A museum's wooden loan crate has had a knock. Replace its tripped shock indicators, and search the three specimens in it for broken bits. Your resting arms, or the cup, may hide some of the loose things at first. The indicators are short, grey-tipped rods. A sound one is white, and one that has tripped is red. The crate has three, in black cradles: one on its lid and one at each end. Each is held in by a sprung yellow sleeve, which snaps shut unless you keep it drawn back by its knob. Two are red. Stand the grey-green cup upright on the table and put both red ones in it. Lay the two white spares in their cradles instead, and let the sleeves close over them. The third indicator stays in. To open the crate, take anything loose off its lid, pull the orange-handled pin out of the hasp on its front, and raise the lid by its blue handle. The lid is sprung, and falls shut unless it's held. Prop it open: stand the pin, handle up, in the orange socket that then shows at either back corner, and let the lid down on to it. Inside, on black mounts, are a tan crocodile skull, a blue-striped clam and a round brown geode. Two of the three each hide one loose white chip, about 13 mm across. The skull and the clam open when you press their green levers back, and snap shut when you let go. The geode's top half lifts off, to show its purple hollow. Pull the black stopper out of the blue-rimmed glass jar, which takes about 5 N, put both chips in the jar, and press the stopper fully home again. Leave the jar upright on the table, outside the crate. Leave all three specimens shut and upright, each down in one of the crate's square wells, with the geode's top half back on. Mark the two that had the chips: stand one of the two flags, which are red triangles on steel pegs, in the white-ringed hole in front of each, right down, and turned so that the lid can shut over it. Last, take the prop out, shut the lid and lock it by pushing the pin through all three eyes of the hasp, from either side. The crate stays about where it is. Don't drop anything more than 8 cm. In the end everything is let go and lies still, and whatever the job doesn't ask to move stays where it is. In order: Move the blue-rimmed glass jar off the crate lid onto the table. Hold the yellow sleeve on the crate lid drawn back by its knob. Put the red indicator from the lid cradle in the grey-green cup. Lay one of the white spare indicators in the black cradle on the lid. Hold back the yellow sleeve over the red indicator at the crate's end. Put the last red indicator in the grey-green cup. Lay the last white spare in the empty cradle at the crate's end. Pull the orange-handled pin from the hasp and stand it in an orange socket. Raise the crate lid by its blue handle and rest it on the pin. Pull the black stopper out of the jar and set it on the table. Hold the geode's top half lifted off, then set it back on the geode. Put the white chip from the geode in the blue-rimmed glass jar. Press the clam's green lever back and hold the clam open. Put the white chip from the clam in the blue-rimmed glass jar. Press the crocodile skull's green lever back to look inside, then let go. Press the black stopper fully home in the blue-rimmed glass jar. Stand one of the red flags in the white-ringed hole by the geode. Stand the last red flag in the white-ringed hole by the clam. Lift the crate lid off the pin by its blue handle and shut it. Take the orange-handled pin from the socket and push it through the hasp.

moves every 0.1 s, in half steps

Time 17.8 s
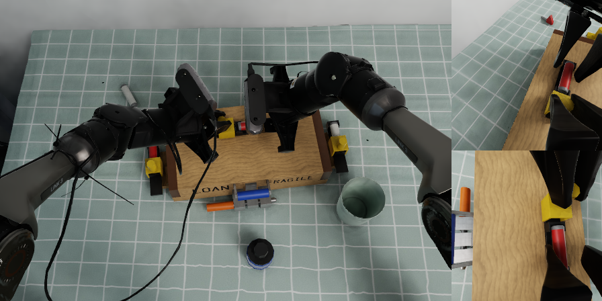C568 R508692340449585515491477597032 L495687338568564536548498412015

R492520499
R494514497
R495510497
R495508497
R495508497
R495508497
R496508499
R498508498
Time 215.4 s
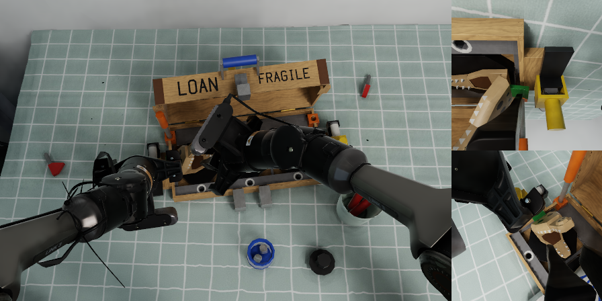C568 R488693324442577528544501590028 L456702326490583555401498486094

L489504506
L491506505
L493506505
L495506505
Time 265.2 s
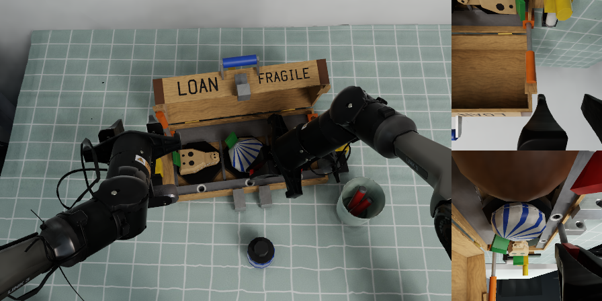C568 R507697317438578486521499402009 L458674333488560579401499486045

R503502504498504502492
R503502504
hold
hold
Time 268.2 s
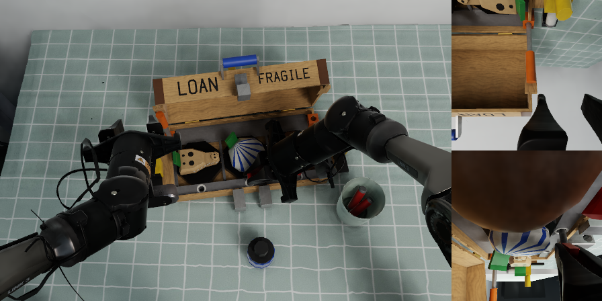C568 R506703317439578488519500402009 L458674333488560579401499486045

R502498500
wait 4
R503504506486500500492
R506508513475502497492
R506506511477500497492
R505502507488500498492
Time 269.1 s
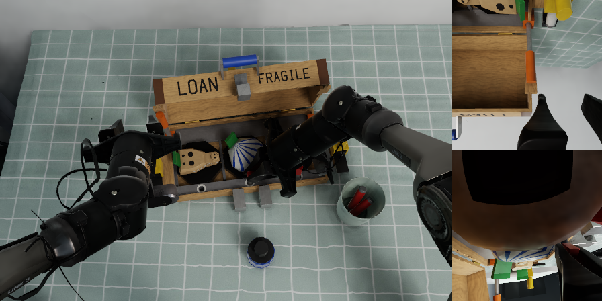C568 R505703318439577481519490402009 L458674333488560579401499486045

R502502502496500499514
R500504498500500500507
R502500502502500500506
R506496503504502501500
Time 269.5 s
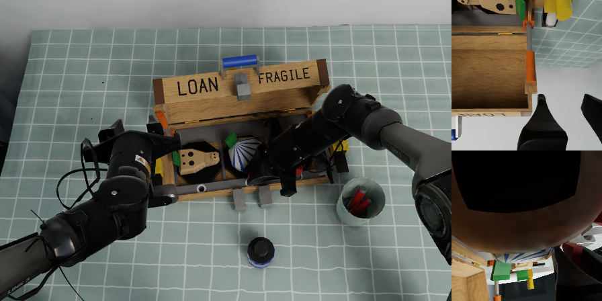C568 R506703318439577480519489402017 L458674333488560579401499486045

R515474508
R526452511502500500500
R536442497500500498513
R544442480498498498513
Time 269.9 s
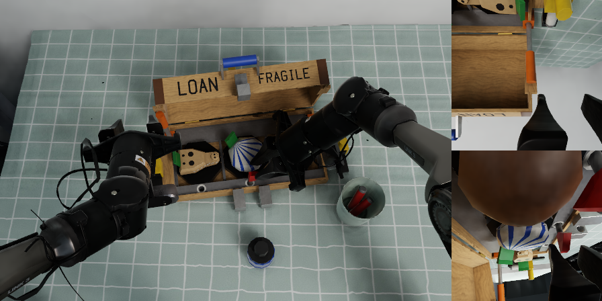C568 R510697319439577481518491402026 L458674333488560579401499486045

R548430471506498497507
R550416467516498498500
R524392501534500497500
R499376535546500498500
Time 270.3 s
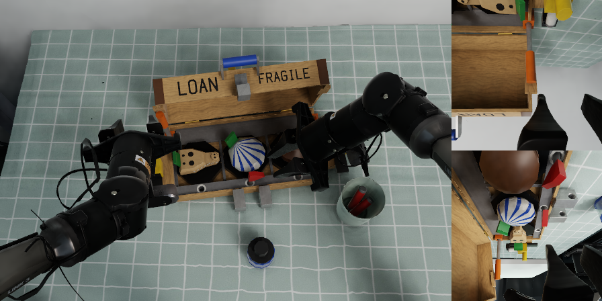C568 R516683317440579491518502402030 L458674333488560579401499486045

R487366552550502499500
R483360555553504501500
R483372563548508499500
R480384575544510498500
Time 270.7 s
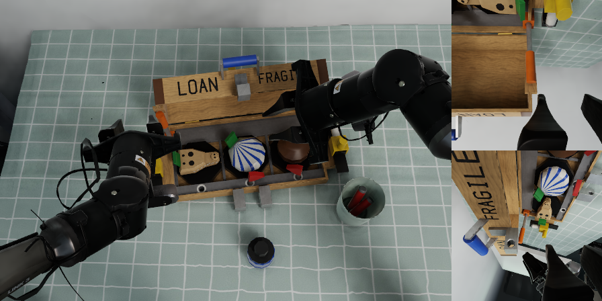C568 R513662326440579513517528406030 L458674333488560579401499486045

R478406600538512497500
R474422619534514495500
R469462613525514494500
R468488601522512495500
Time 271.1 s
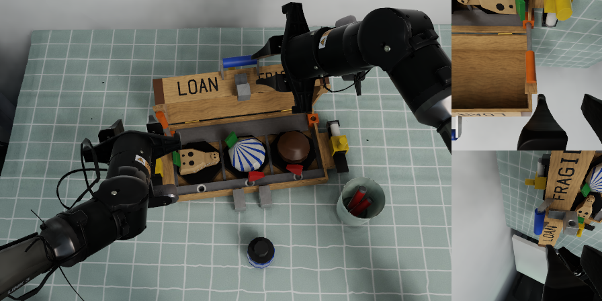C568 R508651344443577530511543411030 L458674333488560579401499486045

R470512563512506498500
R476522534506502499500
R484514514
R491504507
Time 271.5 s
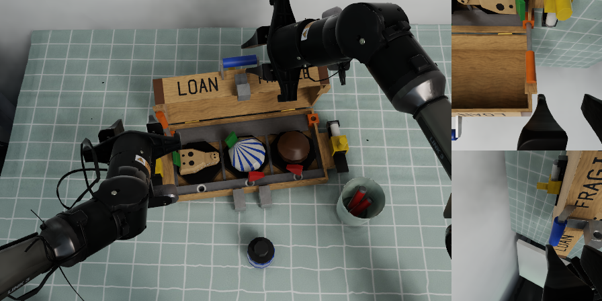C568 R505654349445577532511545411030 L458674333488560579401499486045

R497496506
R501494508
R501494506
R501494506
R499494506
R499494506
R499494506
R499494506
R499494506
R499494504
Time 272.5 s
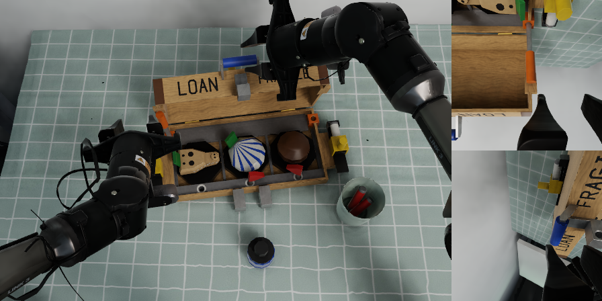C568 R505654349445577533511545411030 L458674333488560579401499486045

R501496504
R501498504
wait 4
R491510509504502499500
R482522515
R476534515
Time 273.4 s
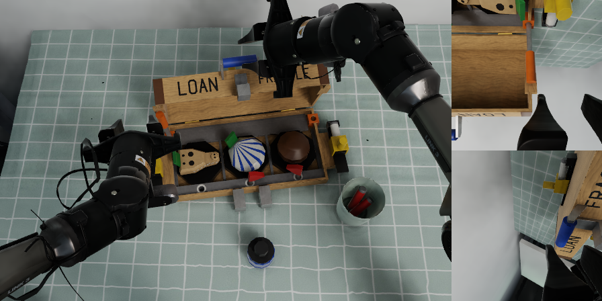C568 R503655352444575535510548413030 L458674333488560579401499486045

R473544512
R479542509
R483536506
R488528504
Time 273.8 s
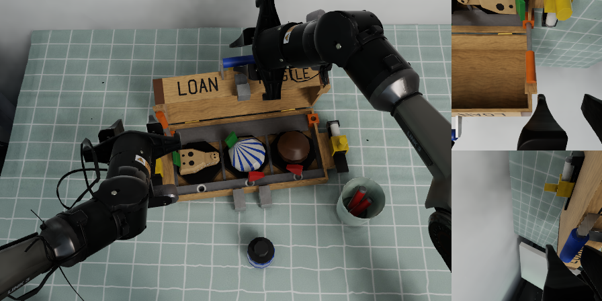C568 R500661354445576535510548413030 L458674333488560579401499486045

R490522499
R494514497
R495510495
R497506492
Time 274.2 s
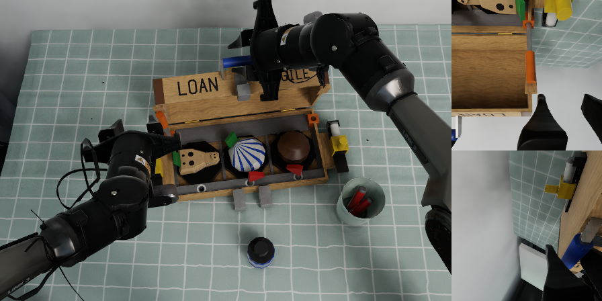C568 R500662355445576535510548413030 L458674333488560579401499486045

R499506492496498499500
R499506492
R499504492
R499504492
R499504492
R499504492
R499504492
R499504492
R499504492
R499504492
R499502492
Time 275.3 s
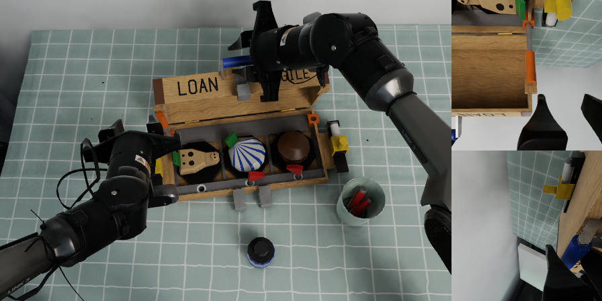C568 R500663354445576534510547412030 L458674333488560579401499486045

R499502494
hold
hold
R498500498500500500470
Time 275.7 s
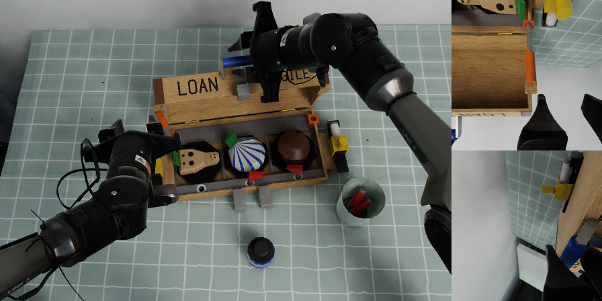C568 R500663354445577534511546412023 L458674333488560579401499486045

R498500498500500500470
R498500498500500500485
R498500498500500500485
R500500498500500502485
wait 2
R500498514
R502496530504502501490
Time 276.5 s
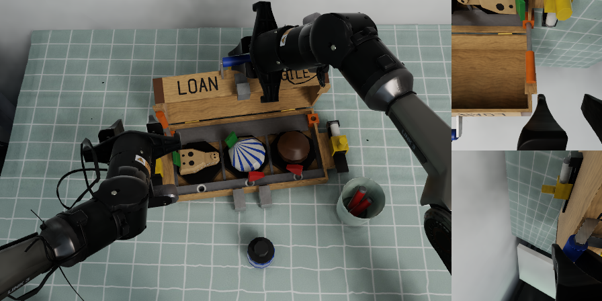C568 R500663354445577534511547412016 L458674333488560579401499486045

R500498544
R497500553504500501490
R498502555504500501490
R497504553506500501490
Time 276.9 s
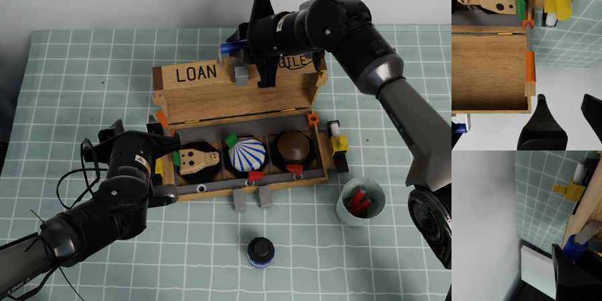C568 R499664362445576535511548413016 L458674333488560579401499486045

R498502543 L526494500496500499485
R499500535 L551488501492500497485
R501498522 L558498508491500495492
R504496512 L555516515490500497500
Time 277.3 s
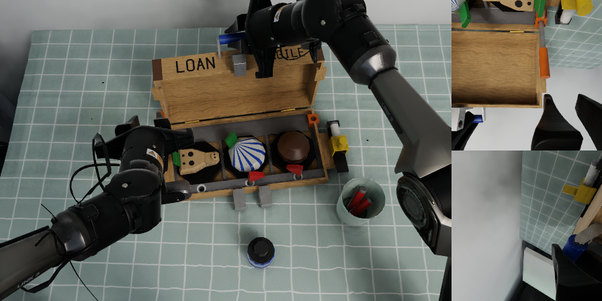C568 R498665366445575536511549413016 L464672333489562577401501485030

R498496502 L532526516492500499500
R496498499 L518526514
L511518509
L511512507
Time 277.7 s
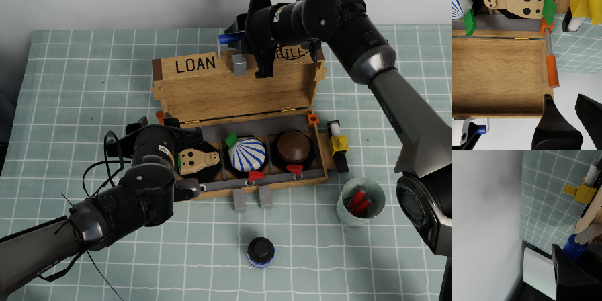C568 R498665367445575536511549413016 L466676334488564575401499485030

L511506507
L511504507
L509504507
L509504507
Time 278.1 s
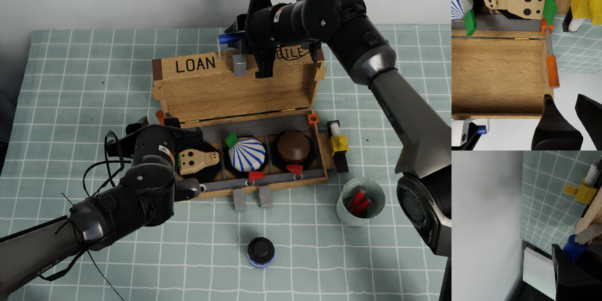C568 R498665367445575536511549414016 L466676334488565575401500485030

L509504507
L511504507
L511504507
L509502505
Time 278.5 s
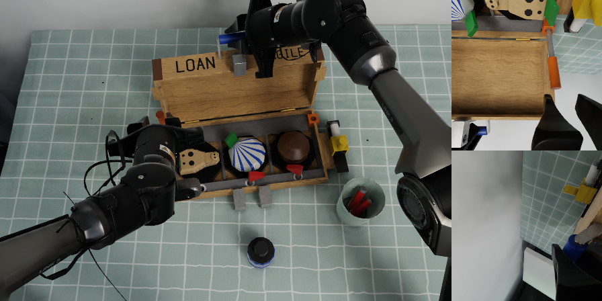C568 R498665367445575537511550414016 L467676335488565575401500485030

L507502505
L507502505
L507502505
L507502505
L506502503
L506502503
L506502503
L506502503
L506502503
L506500503
L505498503
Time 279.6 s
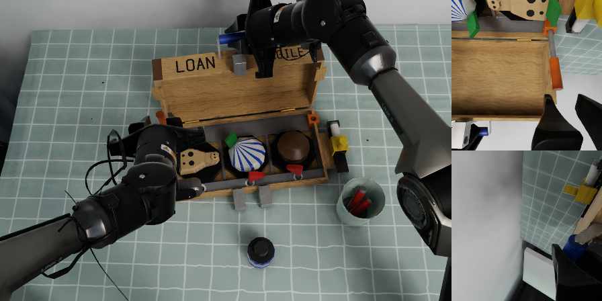C568 R498665367445575537511550414016 L467676335489565575401500485030

hold
hold
hold
L499514510
R500500500 L497530521
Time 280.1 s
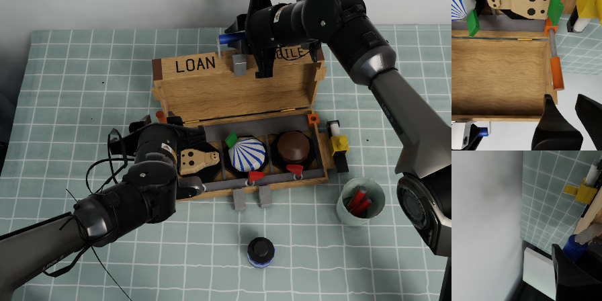C568 R498665367445575537510550414016 L467677336489565575401500485030

L496540527
L496544529500500502500
L495542523
L492538517
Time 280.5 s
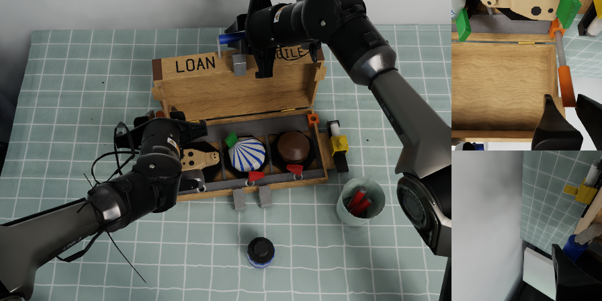C568 R498665367445575537510550414016 L468683341489564576401500486030

L493528509
L493522505
L492516499
L494512497
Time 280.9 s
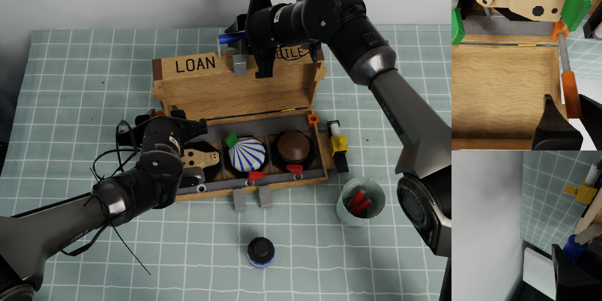C568 R498665367445575537510550414016 L467685343489564576401501486030

L493508495
L493506495
L493506495
L493506495
L493506495
L493506493
L495506495
L495506495
L495506495
L495506495
L495506495
L495506495
L495506495
L495504495
L497502496
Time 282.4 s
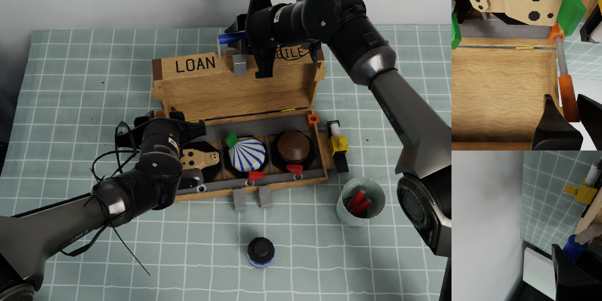C568 R498665367445575537510550414016 L467686342489565576401500486030

hold
hold
hold
L498500498500500498469
L498500498500500498469
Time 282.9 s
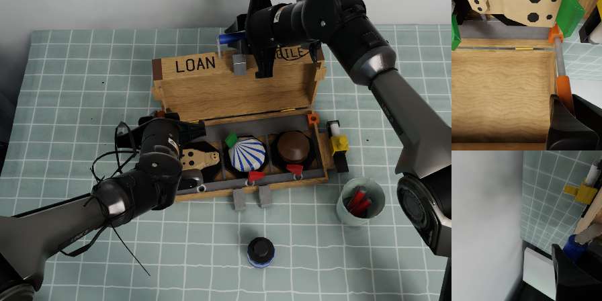C568 R498665367445575537510550414016 L467686342489565575401500486015

L500498500500500498485
L500498500500500500486
L500498500500500500486
L500498500500500498486
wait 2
L498484502502498500490
L499470504
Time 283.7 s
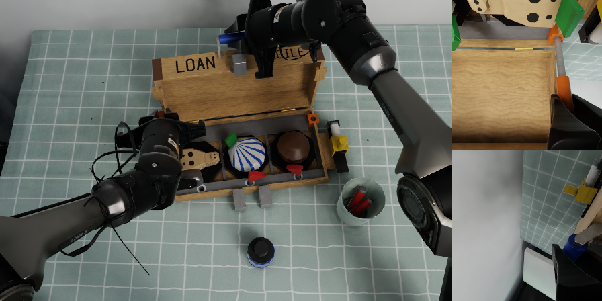C568 R498665367445575537510550414016 L467686342489565575401499486014

L499458504
L497450505
L482452499
L467460495502500500490
